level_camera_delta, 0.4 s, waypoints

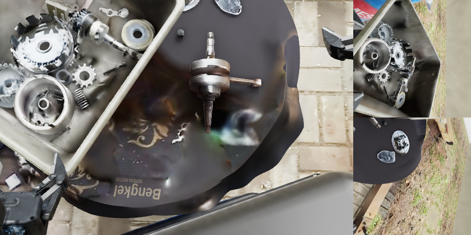R 267 617 302, -45 57 68, 83 -1 55, 107. L -226 647 73, -4 48 88, 100 2 3, 85. Camera 797, 0 98 21, 100 0 0

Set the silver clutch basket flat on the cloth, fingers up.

L496483550492513505484
